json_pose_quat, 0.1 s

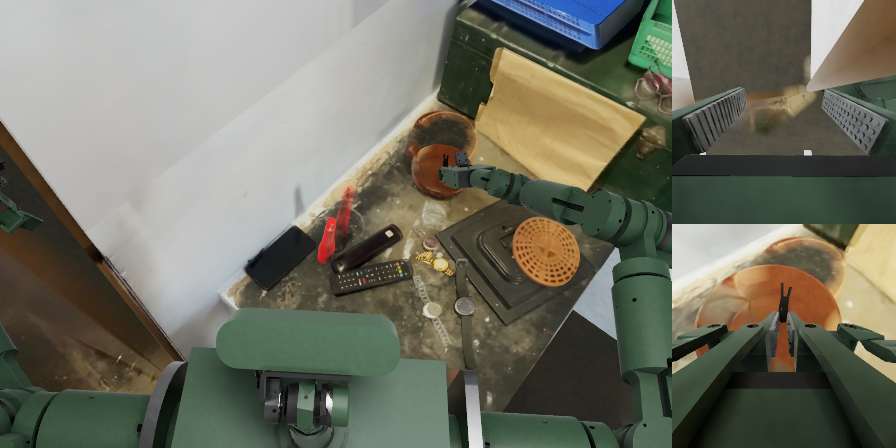R 751 -274 35, 66 13 -74, 19 -98 0, 10. L 343 504 417, 30 -2 -95, -64 -74 -19, 85. Camera -123 -34 1145, 53 3 -85, 5 -100 0
{"right": {"position": [0.751, -0.274, 0.035], "rotation": [0.034, -0.929, -0.089, -0.358], "gripper": 0.010}, "left": {"position": [0.343, 0.504, 0.417], "rotation": [0.048, -0.921, 0.357, -0.146], "gripper": 0.085}}

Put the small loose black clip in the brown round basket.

{"right": {"position": [0.750, -0.274, 0.028], "rotation": [0.033, -0.929, -0.089, -0.358], "gripper": 0.007}}
